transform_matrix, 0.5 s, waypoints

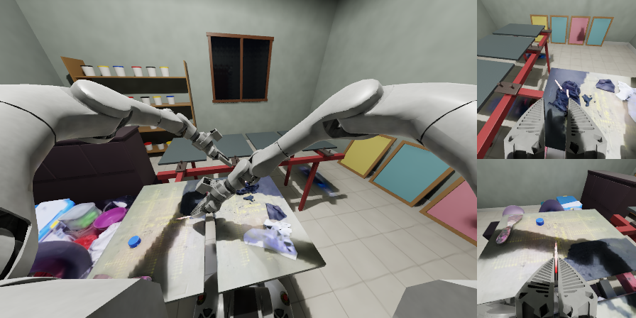R 279 232 68, 0 70 -71, 100 3 3, 5. L 561 88 175, 24 -62 -75, -94 -35 0, 58. Base. Camera -121 26 591, 87 0 -50, 0 -100 0
right matrix: -0.040 0.999 0.001 0.279 0.713 0.028 0.701 0.232 0.700 0.029 -0.713 0.068; gripper: 0.005
left matrix: 0.259 -0.937 0.236 0.561 -0.701 -0.350 -0.621 0.088 0.664 -0.005 -0.748 0.175; gripper: 0.058
base: 0.000 0.000 0.000

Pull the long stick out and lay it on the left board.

right matrix: -0.056 0.998 -0.042 0.234 0.696 0.069 0.715 0.249 0.716 0.010 -0.698 0.061; gripper: 0.000
left gripper: 0.060
